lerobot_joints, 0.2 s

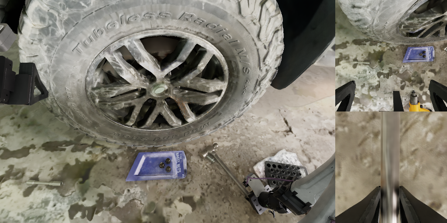R joints -48 167 52 28 -21 -78, 206 -364 31, 30 21 -93, 52 -85 -3, 21. L joints 13 74 91 -79 5 10, 272 273 617, 47 1 -88, 2 -100 0, 90. Camera 45 -3 872, 59 -1 -81, -1 -100 1
{"right_j1.pos": -47.8, "right_j2.pos": 167.0, "right_j3.pos": 51.8, "right_j4.pos": 28.1, "right_j5.pos": -21.4, "right_j6.pos": -78.3, "right_grip.pos": 24, "left_j1.pos": 12.6, "left_j2.pos": 73.9, "left_j3.pos": 90.8, "left_j4.pos": -79.4, "left_j5.pos": 5.5, "left_j6.pos": 10.1, "left_grip.pos": 100}

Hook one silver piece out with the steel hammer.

{"right_j1.pos": -51.9, "right_j2.pos": 167.5, "right_j3.pos": 49.3, "right_j4.pos": 31.0, "right_j5.pos": -21.8, "right_j6.pos": -83.9, "right_grip.pos": 0, "left_j1.pos": 12.6, "left_j2.pos": 73.9, "left_j3.pos": 90.8, "left_j4.pos": -79.4, "left_j5.pos": 5.5, "left_j6.pos": 10.1, "left_grip.pos": 100}
